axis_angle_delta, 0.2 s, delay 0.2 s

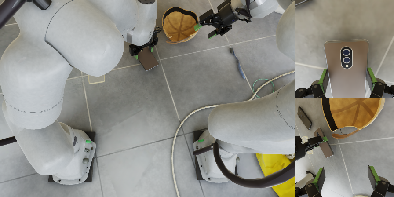R 469 -253 183, -1 57 -82, -1 -82 -57, 87. L 452 6 38, 0 2 -100, 49 -87 -2, 78. Camera -118 23 920, 35 -4 -94, -1 -100 4

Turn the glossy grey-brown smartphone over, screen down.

right position: 0.0 0.0 0.0; gripper: 8.8
left position: -0.2 0.1 -1.8; rotation: 0.09 -1.00 0.02 0.4; gripper: 3.8
